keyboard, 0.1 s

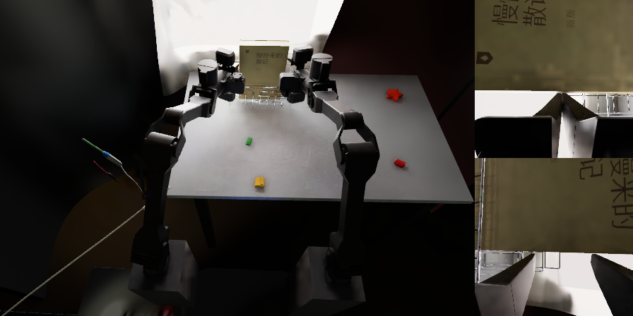R 176 667 816, -36 25 90, 1 -96 27, 54. L -8 669 830, 49 9 87, -1 99 -10, 0. Camera 852, 0 83 55, 100 0 0

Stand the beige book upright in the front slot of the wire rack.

R> f3 x1 L> f3
